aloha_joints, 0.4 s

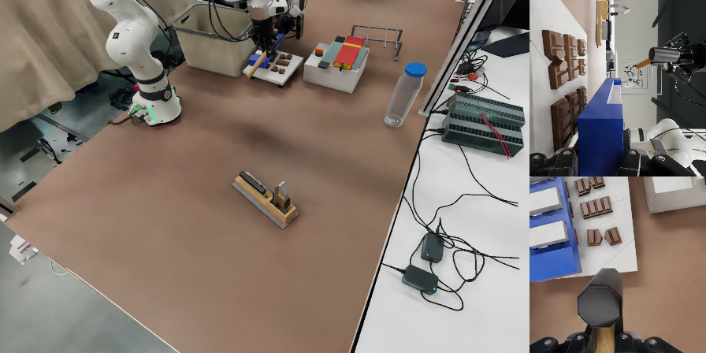R joints 21 -15 17 -147 23 138 -62, 337 -218 220, -3 22 -97, 99 -9 -5, 19. L joints -34 30 -8 -154 -137 90 96, 226 61 115, 10 -99 -1, -1 -1 100, 33. Camera 862 -1147 851, -31 50 -81, 88 48 -3
[-0.590, 0.530, -0.144, -2.691, -2.384, 1.571, 1.681, 0.37, 0.362, -0.255, 0.299, -2.564, 0.397, 2.402, -1.090, 0.21]

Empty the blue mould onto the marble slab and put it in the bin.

[-0.588, 0.510, -0.149, -2.699, -2.390, 1.603, 1.657, 0.01, 0.373, -0.302, 0.229, -2.623, 0.500, 2.458, -1.250, 0.00]
